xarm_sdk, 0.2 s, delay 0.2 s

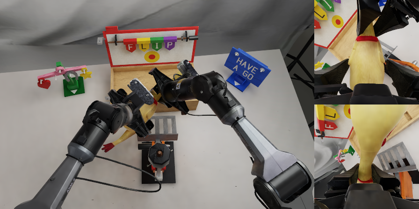R 445 0 231, 35 51 -79, -56 -56 -61, 29. L 397 62 217, 40 -31 -86, -80 -58 -16, 96. Camera 94 30 899, 43 -4 -90, -9 -100 0
right.set_servo_cartesian([445.1, 0.5, 230.6, -142.1, 5.6, -41.1])
right.set_gripper_position(248)
left.set_servo_cartesian([397.3, 61.7, 217.3, -169.3, -28.7, -58.9])
left.set_gripper_position(818)

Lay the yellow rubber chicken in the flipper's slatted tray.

right.set_servo_cartesian([444.9, 0.4, 230.5, -142.1, 5.6, -41.1])
right.set_gripper_position(0)
left.set_servo_cartesian([379.2, 83.6, 258.7, -169.2, -28.9, -58.0])
left.set_gripper_position(819)
